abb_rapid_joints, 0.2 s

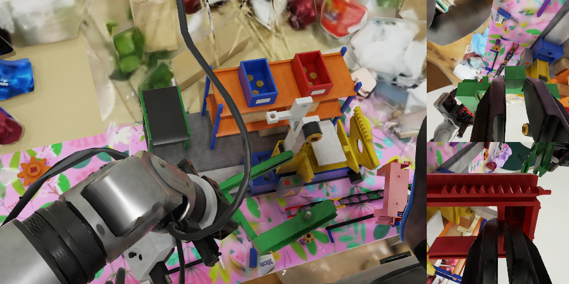R joints -32 -92 97 -15 -64 14 -64, 145 -149 159, 42 88 -20, -22 32 92, 5. L joints -84 92 -70 -46 100 -54 29, 163 82 181, -2 -52 -86, 97 21 -15, 16. Camera 20 194 715, 40 -21 -89, -28 -95 10
T_ROB_R: MoveAbsJ [-31.9,-92.4,96.8,-14.9,-64.2,14.0,-64.1], vmax, fine, tool0;
T_ROB_R: g_MoveTo 4.9;
T_ROB_L: MoveAbsJ [-84.2,91.5,-70.0,-45.5,99.9,-53.6,29.3], vmax, fine, tool0;
T_ROB_L: g_MoveTo 15.7;

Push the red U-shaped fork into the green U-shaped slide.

T_ROB_R: g_MoveTo 0.0;
T_ROB_L: MoveAbsJ [-83.9,90.0,-70.4,-45.9,100.8,-53.5,29.5], vmax, fine, tool0;
T_ROB_L: g_MoveTo 0.7;
